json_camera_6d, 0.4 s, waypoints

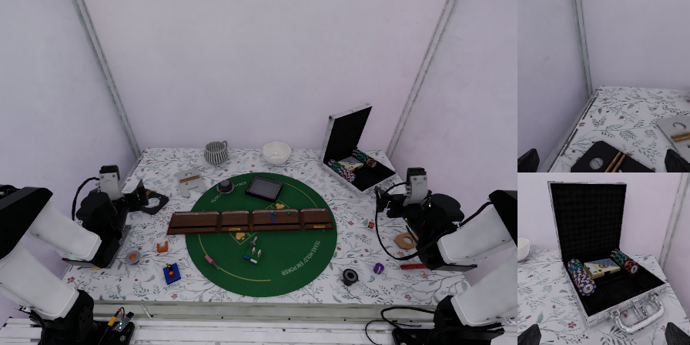R 406 49 737, -6 -57 82, 100 -7 3, 95. L -410 37 742, -22 -61 76, 97 -9 21, 95. Camera 655, 0 -76 -65
{"right": {"position": [0.406, 0.049, 0.737], "rotation": [-0.038, -0.817, -0.576, 0.997, -0.068, 0.030], "gripper": 0.095}, "left": {"position": [-0.410, 0.037, 0.742], "rotation": [0.056, -0.788, -0.614, 0.973, -0.094, 0.210], "gripper": 0.095}}

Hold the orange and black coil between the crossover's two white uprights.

{"right": {"position": [0.405, 0.064, 0.741], "rotation": [-0.166, -0.885, -0.435, 0.982, -0.190, 0.011], "gripper": 0.040}, "left": {"position": [-0.390, 0.044, 0.734], "rotation": [0.191, -0.840, -0.507, 0.973, 0.092, 0.214], "gripper": 0.039}}
